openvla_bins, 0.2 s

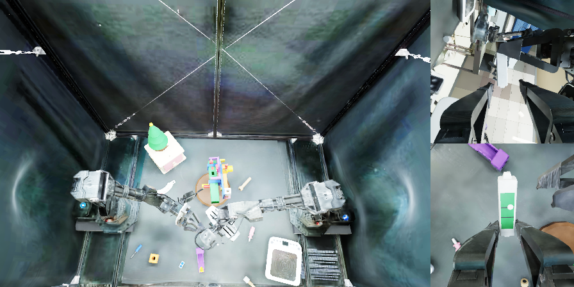R 4 361 1017, -26 59 76, -70 -66 27, 17. L -59 353 1006, 86 49 -14, 24 -63 -74, 30. Camera 1256, 2 -44 -90

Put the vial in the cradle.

128 128 128 128 128 128 0 128 128 128 128 128 128 120
